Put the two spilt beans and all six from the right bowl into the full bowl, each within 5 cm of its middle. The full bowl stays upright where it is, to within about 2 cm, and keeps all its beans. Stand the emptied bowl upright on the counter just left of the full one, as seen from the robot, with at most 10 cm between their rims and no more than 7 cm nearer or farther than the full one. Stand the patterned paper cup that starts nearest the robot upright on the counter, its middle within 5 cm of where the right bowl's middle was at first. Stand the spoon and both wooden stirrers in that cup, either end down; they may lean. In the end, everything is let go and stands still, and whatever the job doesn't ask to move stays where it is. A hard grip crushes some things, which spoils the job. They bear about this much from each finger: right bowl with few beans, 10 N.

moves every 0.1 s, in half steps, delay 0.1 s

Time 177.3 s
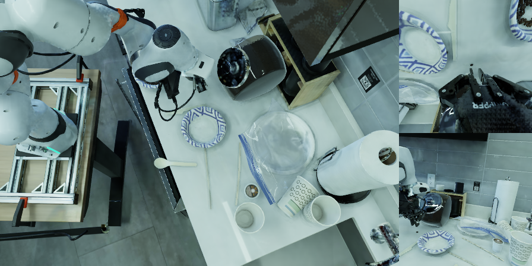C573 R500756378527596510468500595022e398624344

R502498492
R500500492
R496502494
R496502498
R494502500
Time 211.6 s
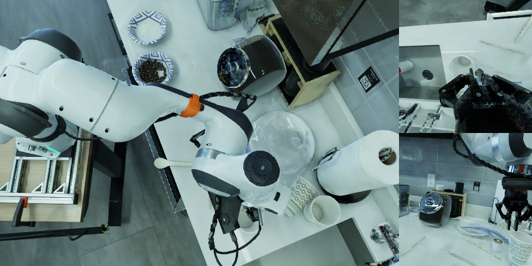C573 R530733272503599490467510594021e418638319

hold
R498496498
R498498498
hold
hold
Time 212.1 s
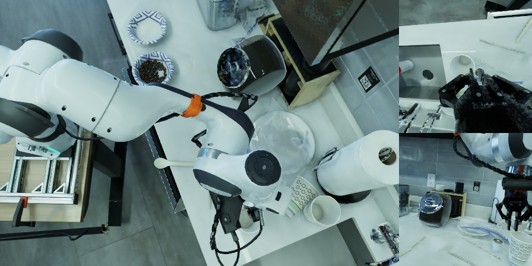C573 R531734271503599490467511594021e419639319

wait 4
R496514500
R496528500
R498540498
R500546496
R502544494
R504538494
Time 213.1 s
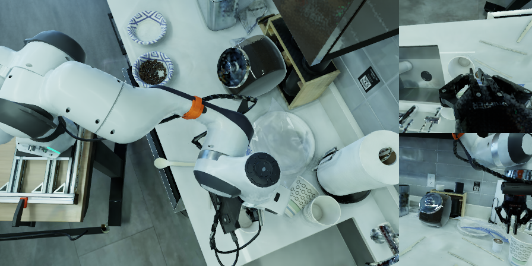C573 R530738271502599490467510594021e420640319

R504530494
R502526496
R502526496
R502526496
R502522496
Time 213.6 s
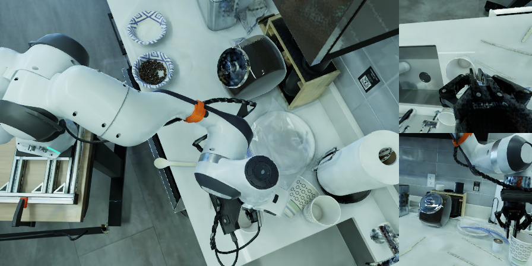C573 R530742271501599490467510594021e422641319

R502516496
R502510496
R502508496
R500506498
R498504498
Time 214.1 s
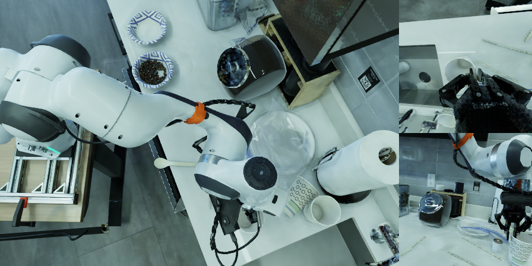C573 R531744271502599490467511594021e422642318

hold
hold
hold
hold
R500498504
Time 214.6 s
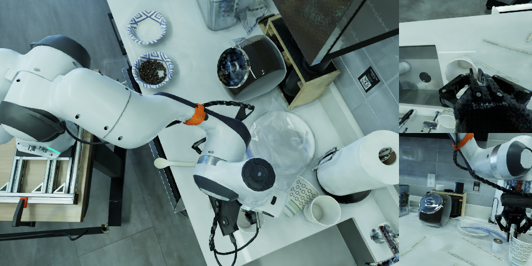C573 R531745270503599489467511594021e422642318

R500498504
R500498504
R500498504
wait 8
R498500500500500500478
R498500500500500500478
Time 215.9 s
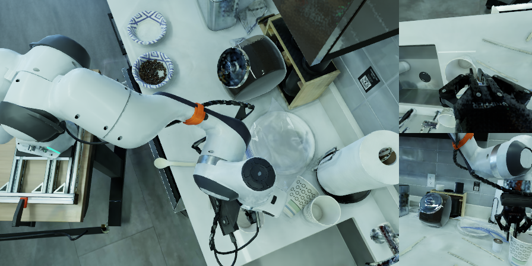C573 R531745270503599490467511594020e422642318

R498500500500500500481
R500500500500500500491
hold
R500500500
R498468502
R498434504
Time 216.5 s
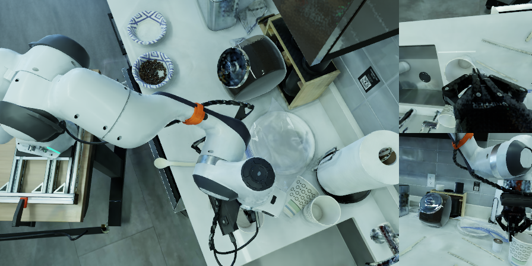C573 R530744270503599490467511594004e421641318

R467410537500506502496
R434396570500512502496
R413418614500518504496
R399444646498524504496
R402478666498526506496
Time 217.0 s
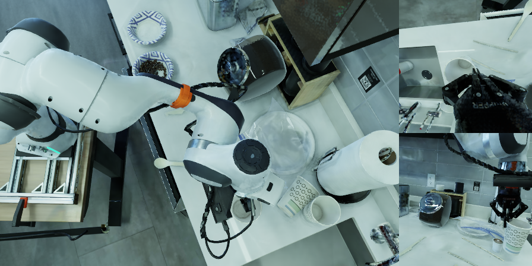C573 R525730280505599491471510595004e412633323

R408502670496526506496
R420514668496528504496
R430518660494528502496
R438518657494528498496
R442514655494528498496
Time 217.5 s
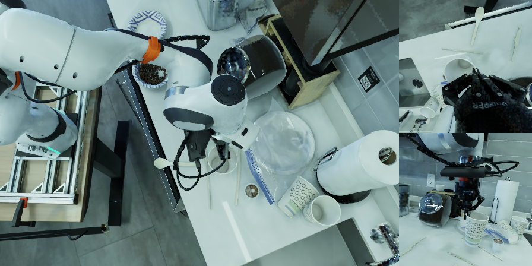C573 R511731315500600492484508598004e399624332

R447512647494528498496
R451510641494526496496
R464526603492522496496
R476544569494518496496
R491554528494514496496
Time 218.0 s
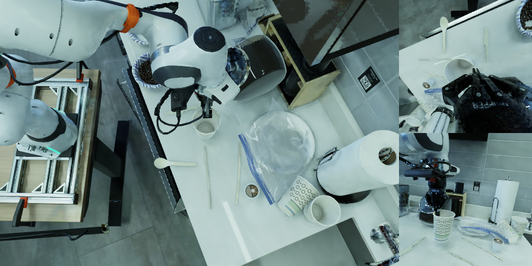C573 R501735344498600491496509600004e393621338

R502556502494510498496
R510548492494508498496
R516540492496506498496
R518526492496506498496
R518516492496506498496
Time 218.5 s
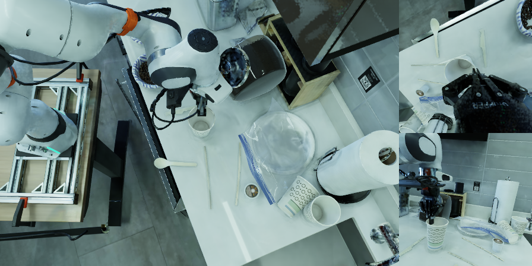C573 R498743347498600491498509600004e394622338

R518508490496506498496
R518504490496506498496
R518504490496506498496
R518504490496506498496
R518504492496504498496
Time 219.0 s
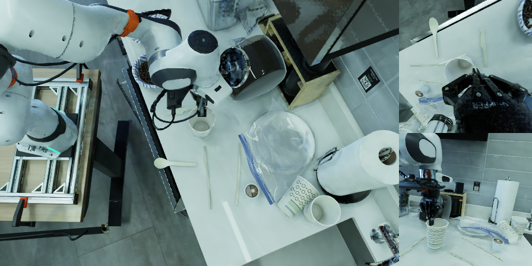C573 R498744347498600491499509600004e395622338

R516504494
R512502498
R508502502
R504502504
hold
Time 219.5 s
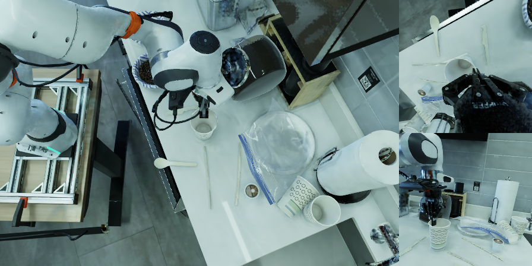C573 R500745346499599489501511599004e396623338

hold
hold
hold
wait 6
R496502500500500500524
R496502500500500500524
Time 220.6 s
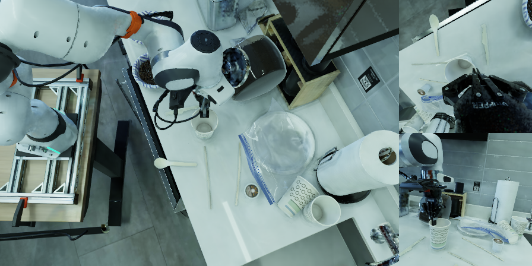C573 R501745346500599489501511599005e397623339

R498500500500500500522
R500496498500502500513
R502460500
R502428504
R494388490
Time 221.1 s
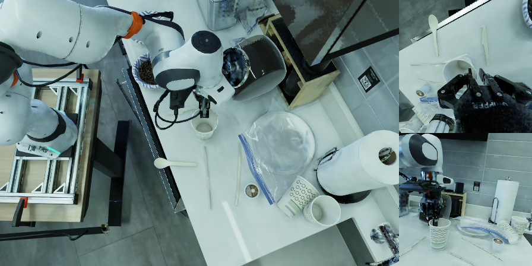C573 R501745347499599489501511599028e396623339

R487360476504502500500
R472380431510502498500
R461410389514500498500
R449476355514500500500
R442532343514500500500
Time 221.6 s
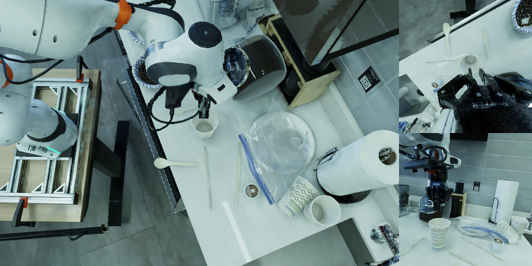C573 R500727337500600491504509600028e388620337

R440578351516498500500
R449598363516498498500
R462618397512496496500
R478632425508496496500
R491618464504494496500
